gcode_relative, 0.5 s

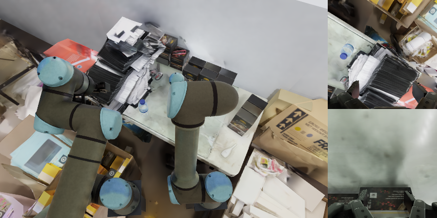R 651 -179 34, 47 -32 -82, 56 83 0, 63. L 370 279 409, 46 2 -89, -1 100 2, 87. Camera -103 23 1041, 50 -3 -86, -6 -100 0

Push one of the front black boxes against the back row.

T1 G91 G1 X6.9 Y-4.7 Z0.0 A0.0 B0.0 C0.0 S63.6
T2 G91 G1 X0.0 Y0.0 Z0.0 A0.0 B0.0 C0.0 S87.3
